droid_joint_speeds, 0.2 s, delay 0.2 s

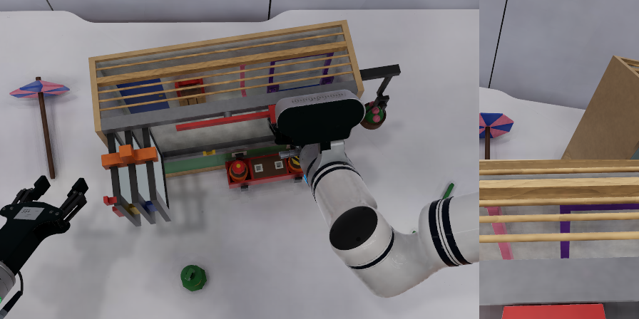R joints 72 94 1 90 12 -60 -59, 457 -83 122, 72 12 -69, 17 -99 0, 49. L joints -35 -62 22 -117 63 71 19, 330 238 190, 81 -31 -50, -16 -93 33, 53. Camera 156 4 868, 30 0 -96, -1 -100 0

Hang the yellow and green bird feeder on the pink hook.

[-0.17, -0.08, -0.24, 0.52, -0.54, -0.15, 0.10, 0.09, 0.00, 0.00, 0.00, 0.00, 0.00, 0.00, 0.00, 0.01]
